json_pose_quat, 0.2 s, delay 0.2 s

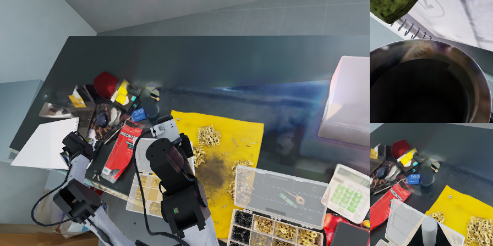R 428 167 346, 57 68 -46, 62 -72 -30, 5. L 261 818 72, -32 86 -39, -62 -50 -61, 71. Camera 322 -140 875, 25 43 -87, 30 -89 -35
{"right": {"position": [0.428, 0.167, 0.346], "rotation": [0.298, -0.824, -0.224, -0.427], "gripper": 0.005}, "left": {"position": [0.261, 0.818, 0.072], "rotation": [0.455, -0.808, 0.204, 0.315], "gripper": 0.071}}

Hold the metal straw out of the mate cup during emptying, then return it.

{"right": {"gripper": 0.000}, "left": {"position": [0.278, 0.763, 0.126], "rotation": [0.555, -0.804, 0.159, 0.139], "gripper": 0.030}}
